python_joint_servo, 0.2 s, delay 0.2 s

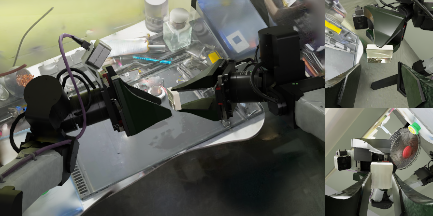R joints 9 98 56 -3 -59 91, 342 -32 167, 22 90 -37, -72 -10 -69, 33. L joints -12 100 41 57 63 -45, 329 12 172, 25 -97 -1, -66 -18 73, 69. Camera 53 35 806, 39 -4 -92, -11 -99 0
right.servo_j([0.153, 1.718, 0.972, -0.052, -1.034, 1.586])
right.gripper.move(0.033)
left.servo_j([-0.217, 1.750, 0.719, 0.998, 1.103, -0.791])
left.gripper.move(0.069)

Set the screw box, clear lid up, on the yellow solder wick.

right.servo_j([0.153, 1.710, 0.973, -0.052, -1.033, 1.586])
right.gripper.move(0.023)
left.servo_j([-0.255, 1.774, 0.761, 0.998, 1.053, -0.798])
